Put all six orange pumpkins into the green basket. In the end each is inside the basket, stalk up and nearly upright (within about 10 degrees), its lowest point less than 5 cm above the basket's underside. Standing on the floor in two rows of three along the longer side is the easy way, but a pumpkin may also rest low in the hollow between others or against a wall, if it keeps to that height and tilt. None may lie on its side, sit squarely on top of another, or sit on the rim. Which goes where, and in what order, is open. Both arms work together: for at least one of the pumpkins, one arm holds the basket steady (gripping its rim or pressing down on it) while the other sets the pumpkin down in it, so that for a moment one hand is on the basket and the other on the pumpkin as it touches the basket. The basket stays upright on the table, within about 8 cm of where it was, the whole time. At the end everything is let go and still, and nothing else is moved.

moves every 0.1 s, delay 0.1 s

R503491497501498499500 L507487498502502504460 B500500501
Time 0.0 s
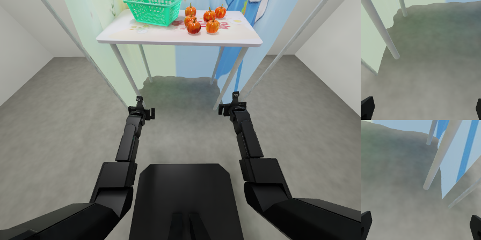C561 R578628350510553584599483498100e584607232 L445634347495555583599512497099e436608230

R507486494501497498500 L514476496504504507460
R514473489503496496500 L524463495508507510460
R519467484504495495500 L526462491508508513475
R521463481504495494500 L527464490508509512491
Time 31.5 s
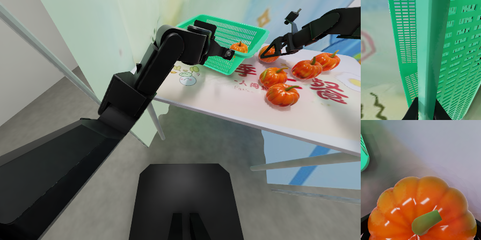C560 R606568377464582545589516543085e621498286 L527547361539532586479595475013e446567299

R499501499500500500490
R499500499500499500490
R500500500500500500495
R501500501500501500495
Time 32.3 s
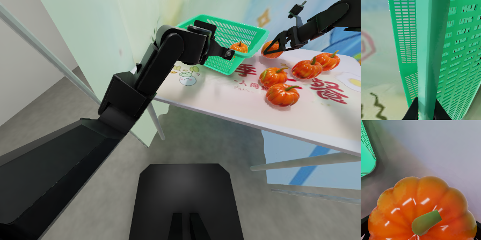C560 R607559376465582545589514544083e622493283 L527547361539532586479595475013e446567299

R496445497503500502500
R487444502503501502500
R473457508503499502500
R463472513503497502500
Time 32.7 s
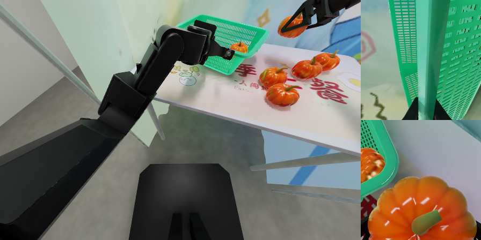C560 R607538377465579550590514541083e623486278 L527547361539532586479595475013e446567299

R458483514501497501500e489499511
R469489509e495503507
R469495509501498502500
R467502512
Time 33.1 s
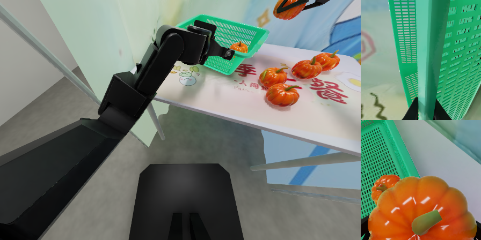C560 R597531382465578552590513541083e619483281 L527547361539532586479595475013e446567299

R456501514500497501500
R463500511501496501500e489505514
R468502510e491508513
R469505512500500502500
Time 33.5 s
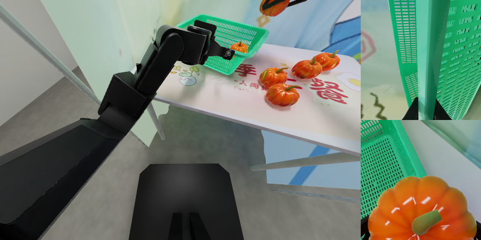C560 R584530387463577552589513543083e614483286 L527547361539532586479595475013e446567299

R460504515
R467502511
R471502512501499501500
R474503515501502502500
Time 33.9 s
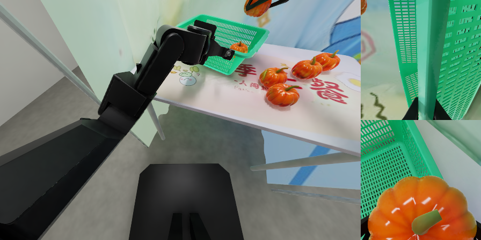C560 R571531391463577552588512545083e608484292 L527547361539532586479595475013e446567299

R467505517501501502500
R470504512e484509514
R472504512e485510514
R473504516501501502500
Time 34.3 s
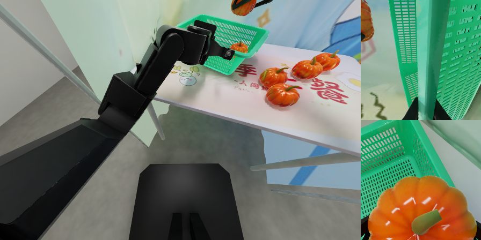C560 R560532396462576553588513545083e600485297 L527547361539532586479595475013e446567299

R467505518
R472505512
R474505512501501501500
R475505516502502502500
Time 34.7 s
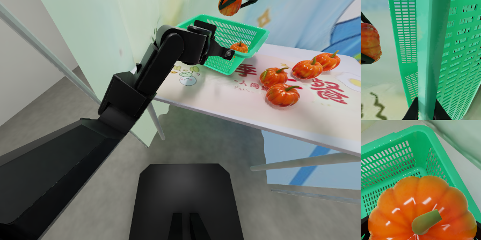C560 R549533401462575554588512545083e592487302 L527547361539532586479595475013e446567299

R470506515
R472506512
R479505510
R487504510
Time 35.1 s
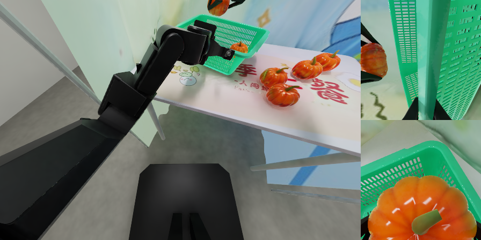C560 R538534405462574555588511545083e583489306 L527547361539532586479595475013e446567299

R488504509501501502500
R487504507
R489505505
R490504504
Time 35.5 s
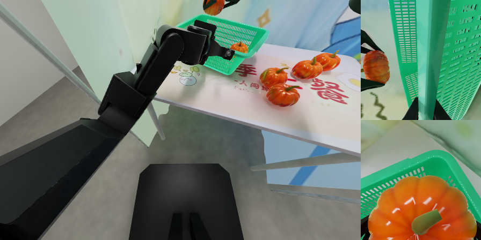C560 R535534408462573557589511545083e579490307 L527547361539532586479595475013e446567299

R491504504
R491504504
R491505504
R492505503
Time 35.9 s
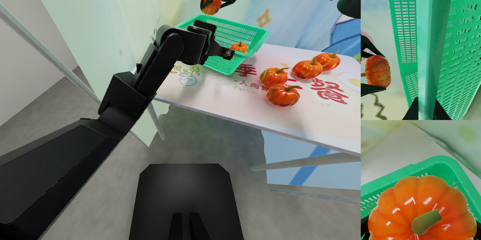C560 R532534409462573557589511545083e576491308 L527547361539532586479595475013e446567299

R494504502
R497504501
R498504501e503506502
R498504500
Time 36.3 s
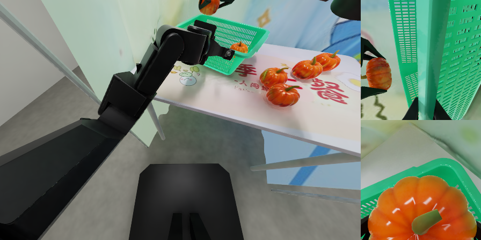C560 R531534409462573557589511545083e574492309 L527547361539532586479595475013e446567299

R498504500
R500504500
R501504501
R501503501
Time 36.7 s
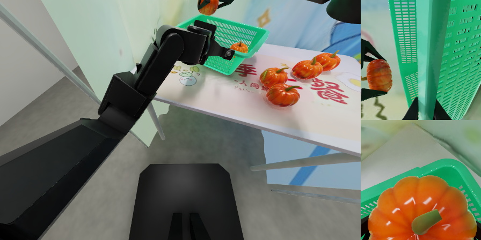C560 R530535409461573557588512545083e575492309 L527547361539532586479595475013e446567299

hold
hold
hold
hold
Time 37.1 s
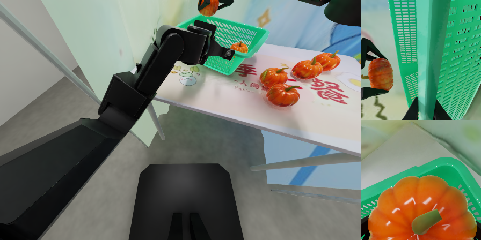C560 R531536410461573556589513545083e575493309 L527547361539532586479595475013e446567299

hold
R500515499500501500500
R501530499499502500500
R502543496497501499500
R502546495497500499500
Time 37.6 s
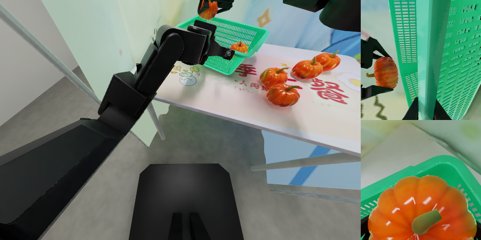C560 R530543410461572558590514542083e575497310 L527547361539532586479595475013e446567299

R505537496497500498500
R507534497
R506535498
R506534498
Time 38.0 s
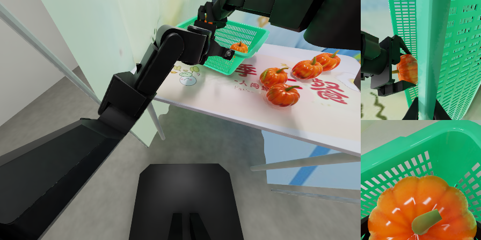C560 R530556410462573557590515541083e575503311 L527547361539532586479595475013e446567299

R506530497
R505522499
R505519499
R506513500
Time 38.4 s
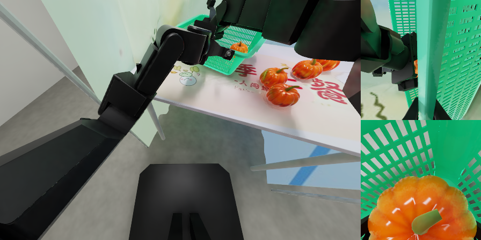C560 R531565409462574556590515541083e574507312 L527547361539532586479595475013e446567299

R504508499
R501504499499501499514
R501504499499501499508
R500504499
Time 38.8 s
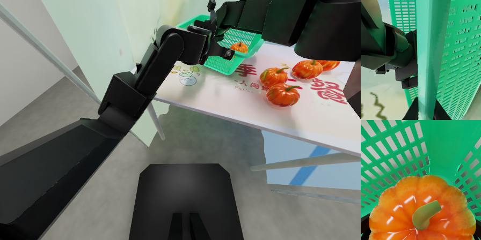C560 R532566409463574556590515541093e574508312 L527547361539532586479595475013e446567299

R500503499
R500502499
hold
hold
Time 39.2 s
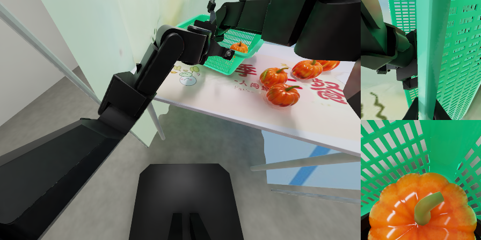C560 R532567409463574556590514541091e573507312 L527547361539532586479595475013e446567299

R498488500
R497474500
R497457501
R497441503503499501500
R499439501503500501509
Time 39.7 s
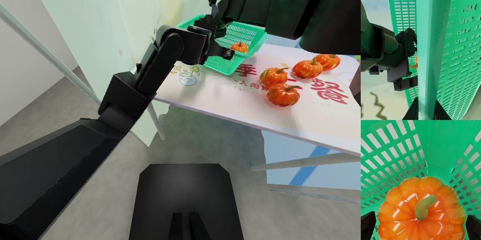C560 R532556409464576555591514540091e574502311 L527547361539532586479595475013e446567299

R503445498501501500509
R515459492499502500506
R528469489499504500500
R537478486499504499500
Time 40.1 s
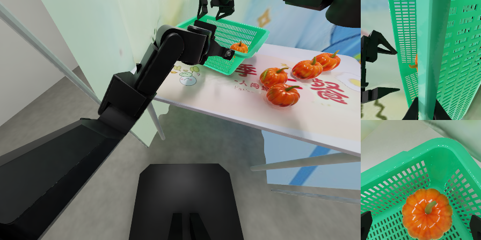C560 R536541407468577555592513536099e577492308 L527547360539532586479595475013e446567299

R524485491
R520489489499501499500e524495490
R525494485497502498500e528495489
R533490483498503501500
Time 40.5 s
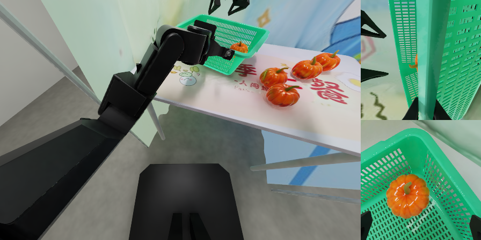C560 R546538403471579554594512533099e586489304 L527547361539532586479595475013e446567299

R528489490
R525489489500502499500
R526494485498502498500
R535495482498503498500
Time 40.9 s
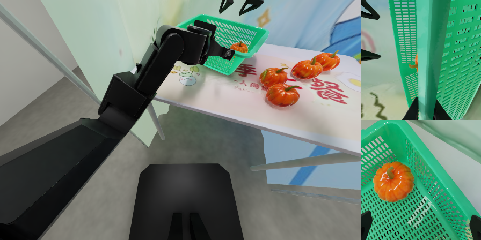C560 R556537398474581552595512529099e595487300 L527547361539532586479595475013e446567299

R530494489500503499500
R528495488499503499500
R528497485498503498500
R536496483498503498500
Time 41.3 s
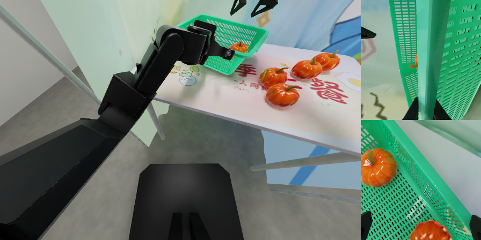C560 R567537394478583551597511523099e602486296 L527547361539532586479595475013e446567299

R530495489499503498500
R528496489499503498500
R528498486498502498500
R537497483498504498500
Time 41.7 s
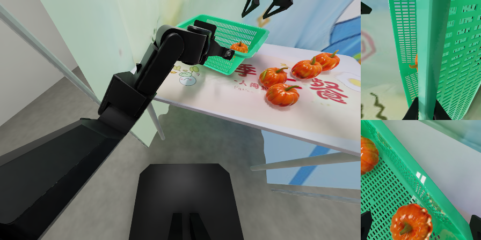C560 R578537390482585549598510519099e608485292 L527547361539532586479595475013e446567299

R531497488500504499500
R527497488499503499500
R528499485498502498500
R536499484498504498500
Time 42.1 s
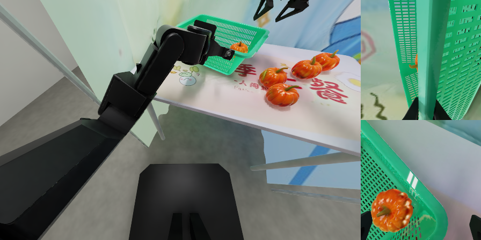C560 R589538385486587547599508514099e614485287 L527547361539532586479595475013e446567299

R530498488499504499500
R527499488499503498500
R529499486498503498500
R537500483498504498500
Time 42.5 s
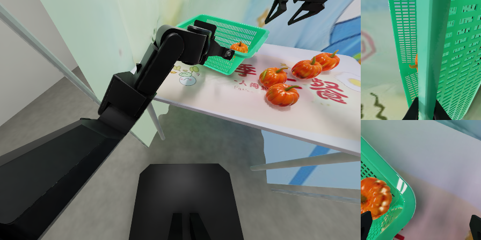C560 R600539381490589544599506509099e618485283 L527547361539532586479595475013e446567299

R530499488499503499500
R527500488498503499500
R530500487498504498500
R539500484498505498500
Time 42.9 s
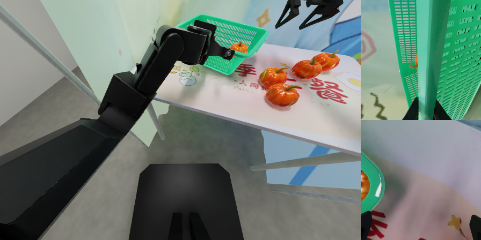C560 R610541376494591540600504505099e622486279 L527547361539532586480595475013e446567299

R532499487499504499500
R530499489499504499500
R534499487498504498500
R543500485498506498500
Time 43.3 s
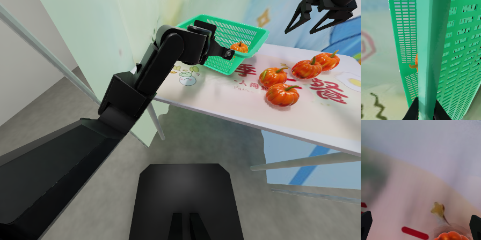C560 R619544371497593536600502502099e625487276 L527547361539532586480595475013e446567299

R536499488499506499500
R534499489499506499500
R535500487498505498500
R544502484498507498500
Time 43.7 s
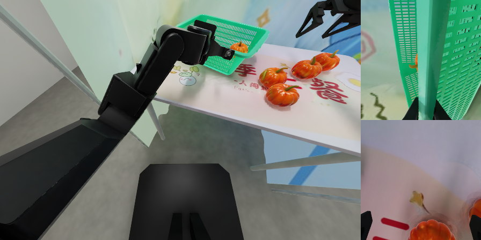C560 R632546366501595531600500497099e628488273 L527547361539532586480595475013e446567299

R536500488499506499500
R533500488499505499500
R534502487498505498500
R539505484497506498500
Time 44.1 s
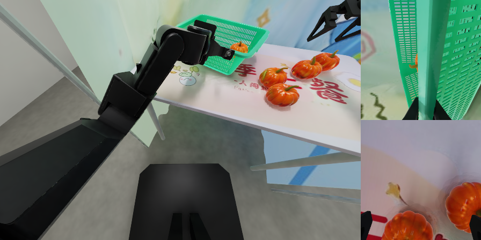C560 R640547363504596528600498493099e630488272 L527547361539532586480595475013e446567299

R536504485498506499500
R530503488499505499500
R524504490498504499500
R523505490498504499500e500499499
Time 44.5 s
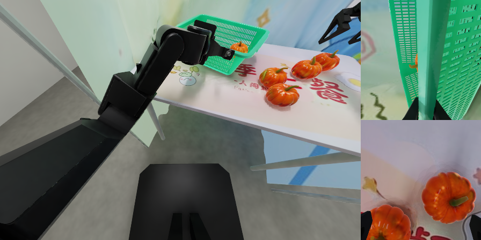C560 R650548359506596526599496489099e631489271 L527547361539532586480595475013e446567299

R521505491499504499500
R517501492499503498500
R513497496
R513497495
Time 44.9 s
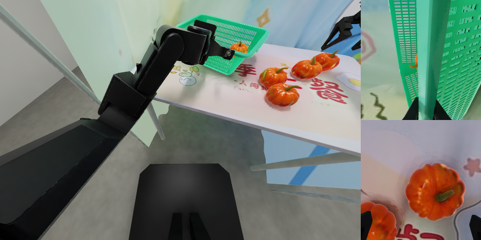C560 R654551357508597522599495487099e630490271 L527547361539532586480595475013e446567299

R515499494500503499500
R515500493499503499500
R514500494
R511498495
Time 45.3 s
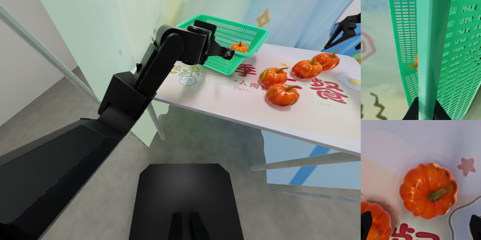C560 R656550357509597522599494486099e630490271 L527547361539532586480595475013e446567299

R508499496
R508499496
R508499496
R507500496
R506500496
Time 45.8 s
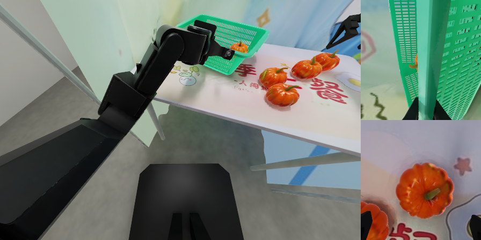C560 R657550356509597522599494485099e630490271 L527547361539532586480595475013e446567299

R504500497
R502500499
hold
hold
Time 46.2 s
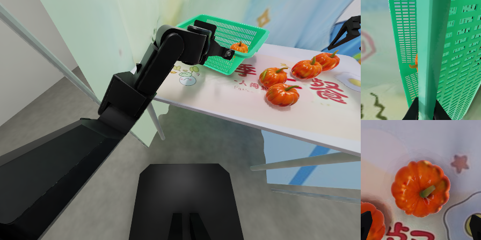C560 R658550356509597522599494485099e631491271 L527547361539532586480595475013e446567299

R501512502
R501525504
R501532503498500501500
R499529505
R499521508
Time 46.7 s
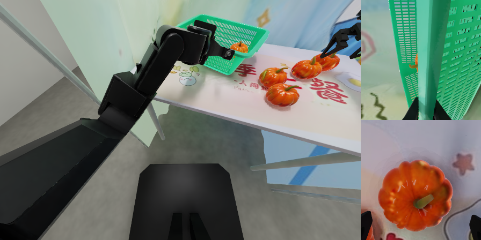C560 R662561355510597521598493483099e630494274 L527547361539532586480595475013e446567299

R494517510
R493516510e489505517
R494515510e488505517
R498509505498499498500
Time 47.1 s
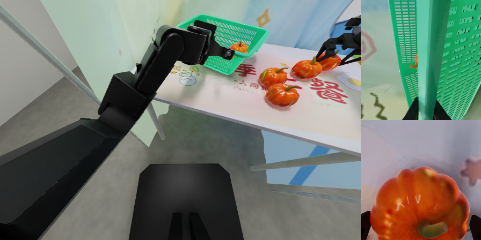C560 R661567357509597521599494484099e629497277 L527547361539532586480595475013e446567299

R497504504
R495501504500499500495
R494501504500499500495
R493502504499499500490
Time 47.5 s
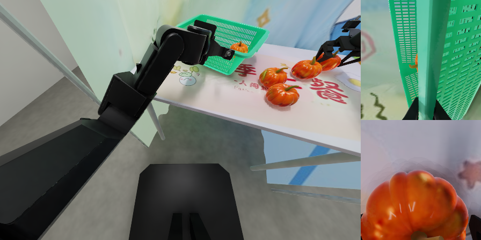C560 R662568357510597521598494483094e627497279 L527547361539532586480595475013e446567299

R493502504499498500490
R494501504500499500490
R497501502500500500490
R498501500500499501490
